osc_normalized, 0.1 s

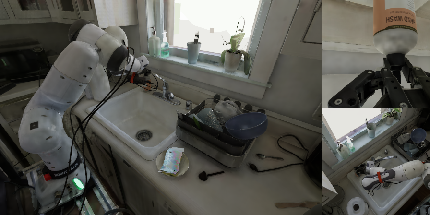R 710 331 154, 74 40 -54, -46 89 3, 26. Camera 2 -584 589, 57 61 -55, 72 -69 -1

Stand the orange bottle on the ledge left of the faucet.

[-0.001, -0.004, 0.000, 0.000, 0.000, 0.000, 1.00]
